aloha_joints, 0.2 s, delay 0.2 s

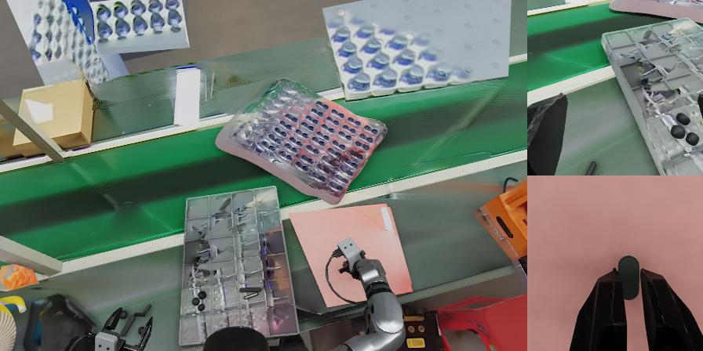R joints -46 -69 61 27 62 35 26, 284 -307 17, 30 14 -94, 42 -91 0, 12. L joints 17 18 76 -40 -21 47 -79, 161 288 199, 91 -32 -27, -32 -95 4, 80. Camera 63 -43 1138, 45 -2 -90, -7 -100 -1
[0.290, 0.319, 1.326, -0.700, -0.368, 0.820, -1.377, 1.00, -0.802, -1.210, 1.066, 0.465, 1.080, 0.609, 0.446, 0.14]

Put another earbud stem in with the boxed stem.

[0.290, 0.319, 1.326, -0.700, -0.368, 0.820, -1.377, 1.00, -1.056, -1.322, 1.051, 0.172, 1.169, 1.050, 0.375, 0.00]
